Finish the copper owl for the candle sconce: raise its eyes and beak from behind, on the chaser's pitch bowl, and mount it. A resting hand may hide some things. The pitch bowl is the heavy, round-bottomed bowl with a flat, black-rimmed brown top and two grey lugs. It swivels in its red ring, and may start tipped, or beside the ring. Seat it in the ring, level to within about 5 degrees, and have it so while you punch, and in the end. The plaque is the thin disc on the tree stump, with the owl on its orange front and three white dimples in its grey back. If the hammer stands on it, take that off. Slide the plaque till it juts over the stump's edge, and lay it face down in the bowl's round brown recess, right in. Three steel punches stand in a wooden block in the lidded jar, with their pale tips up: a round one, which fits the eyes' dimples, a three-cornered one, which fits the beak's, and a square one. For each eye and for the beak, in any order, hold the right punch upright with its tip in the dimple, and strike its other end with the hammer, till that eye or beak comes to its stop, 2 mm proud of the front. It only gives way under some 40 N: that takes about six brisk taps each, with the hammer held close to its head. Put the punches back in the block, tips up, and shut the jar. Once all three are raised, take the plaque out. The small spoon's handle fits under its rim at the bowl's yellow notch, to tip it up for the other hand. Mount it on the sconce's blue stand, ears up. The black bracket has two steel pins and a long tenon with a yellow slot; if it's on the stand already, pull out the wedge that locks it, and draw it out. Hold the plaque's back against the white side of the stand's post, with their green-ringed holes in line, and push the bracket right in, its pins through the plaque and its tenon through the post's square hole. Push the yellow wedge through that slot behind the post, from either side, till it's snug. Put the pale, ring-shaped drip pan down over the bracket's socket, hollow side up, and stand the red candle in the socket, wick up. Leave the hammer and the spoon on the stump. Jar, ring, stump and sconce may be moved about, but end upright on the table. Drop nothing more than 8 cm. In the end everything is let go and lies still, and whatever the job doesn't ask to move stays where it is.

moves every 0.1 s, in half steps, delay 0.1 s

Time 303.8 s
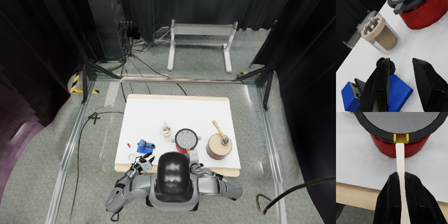C560 R531776332488572568599504513007e577737282 L480774339569526568540565435026e436739271

R502496506 L584444523554556528500
R502496506 L580450518554552522500
R502496506 L573458514549546514500
R502496506 L557470507541536509500
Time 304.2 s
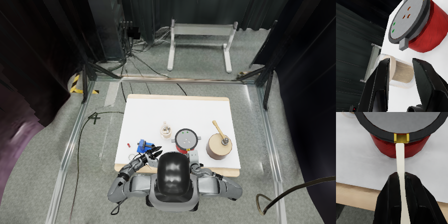C560 R531776332488572568599504513007e576737282 L493766344583519553511587452026e437741281

R502496506 L547474504535530507500
R502496506 L528480498520520502500
R502496506 L516484497510512499500
L508486495504506496500
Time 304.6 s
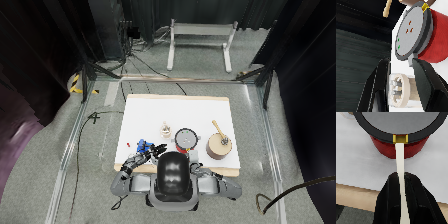C560 R532776333488571569599504513007e576737282 L498764345587516546502593462026e438743287

L506484498506506496500
L506482498506506496500
L508482497506504496500
L508482499506504496500
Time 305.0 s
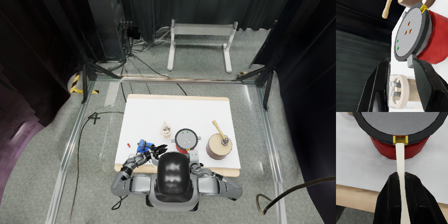C560 R532776333488571569599505512007e576737282 L498765345588516545502593462026e438743287

L506482500506504496500
L506482500504504496500
L506482498504504496500
L506482498504504496500
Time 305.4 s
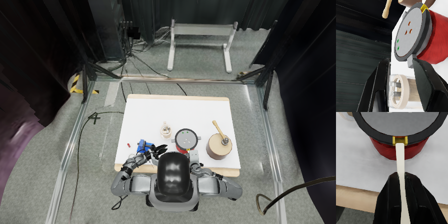C560 R532776333488571569599505512007e576737282 L498765345588516545502593462026e438743287

L506480500506504496500
L506482500506504496500
L506482500504504496500
L506482500504504496500
L506482500504504496500
L506480500506504496500
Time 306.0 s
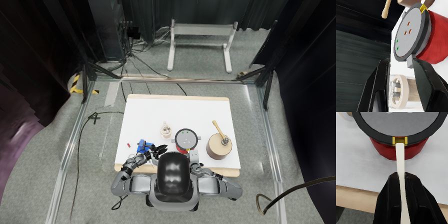C560 R532776333488571569599504512007e576737282 L499765345588517545502593462026e438743287

L506480500506504496500
L504484498504504496500
L504486500504504498500
L502486500
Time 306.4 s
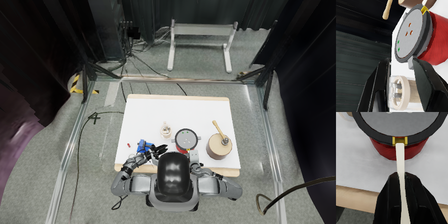C560 R532776333488571569599504512007e576737282 L499764344588516545502593463026e438743287

L502486500
L502488500
L502488500
L502488500
L502488500
R500506504 L502488500
R501510508 L502488500
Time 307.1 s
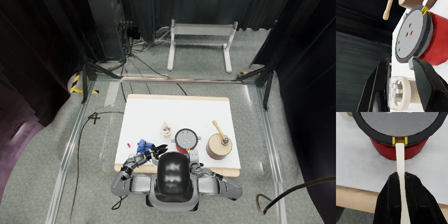C560 R532776333488571569599504512007e576737282 L499764344588516544502593463026e438743287

R499510508500498500494 L502488500
R498510506 L502490500
R498512506502496500494 L500492502
R498512504 L500496502
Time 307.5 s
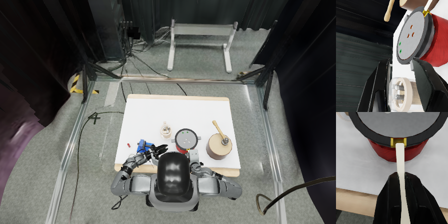C560 R532777335488571570599504513007e576737283 L499763344589515544502593464026e438743287

R496512502
R496512500
R496512498
R498508498
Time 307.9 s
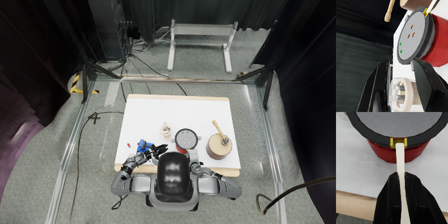C560 R532779335488570570599503514007e576738283 L499763344589515543502593464026e438743287

R498506496
R496504500
R497502506
R497502510
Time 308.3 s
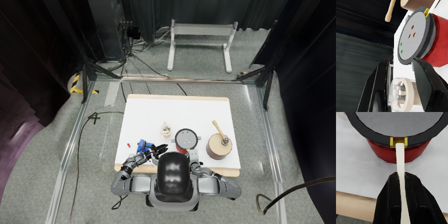C560 R532780336488570571599503514007e576738283 L499762344589514544502593464026e438743288

R497502508
R497502510
R497500510
R497502510
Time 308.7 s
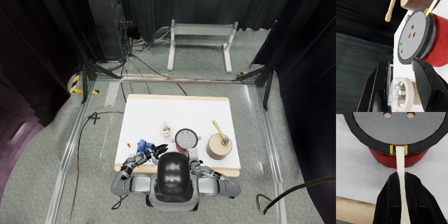C560 R532779339488569571599503514007e575738285 L499762345589514544503593464026e438743288

R497502510
R497502508
R496500502
R498500500
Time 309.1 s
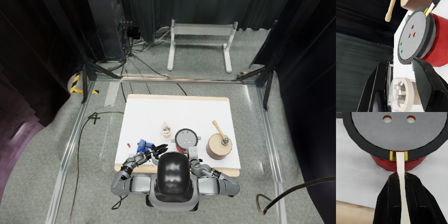C560 R532779340488570571599503514007e575738286 L499762345589514544503593464026e438743288

hold
hold
R498490498
R498478496
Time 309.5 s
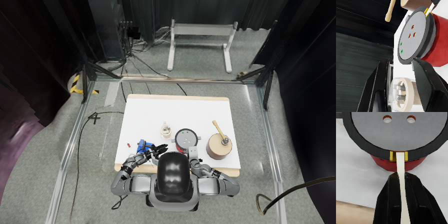C560 R532779340488570570599503514007e575738286 L499762345589514544503593464026e438743288

R498468496
R498466500
R496466502 L519506508498500498500
R496466502 L538510519
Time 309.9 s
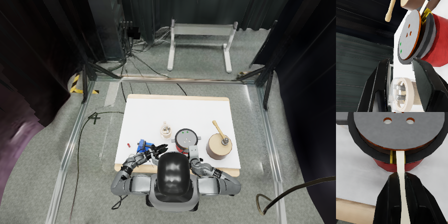C560 R532775340488570570599503514007e576737287 L500762345589514544503593464026e439743288

R496468502 L550518524494500500500
R498474502 L544524520492500503500
R496480502 L535520513494500502500
R498484504 L527520510
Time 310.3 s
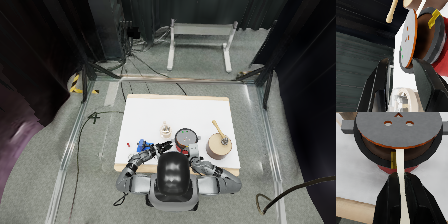C560 R532770340487570570599503514007e577735289 L507763349589513544505593463026e443746292

R498484504 L525516508
R498486504 L523514506
R498488502 L518512505498502502500
R498488502 L516510505
